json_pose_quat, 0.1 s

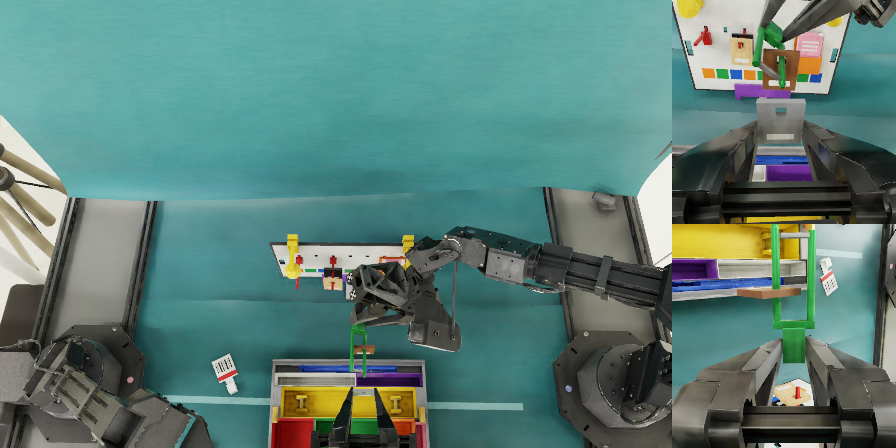R 76 -24 201, -31 58 -75, 3 80 60, 15. L -32 -26 165, 98 -3 -19, -1 -100 7, 30. Camera -147 -4 1031, 42 3 -91, 2 -100 -2
{"right": {"position": [0.076, -0.024, 0.201], "rotation": [0.155, 0.037, -0.936, -0.315], "gripper": 0.015}, "left": {"position": [-0.032, -0.026, 0.165], "rotation": [0.031, 0.771, 0.018, 0.636], "gripper": 0.030}}

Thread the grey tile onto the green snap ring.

{"right": {"gripper": 0.000}, "left": {"position": [-0.027, -0.027, 0.174], "rotation": [0.044, 0.773, 0.024, 0.632], "gripper": 0.019}}
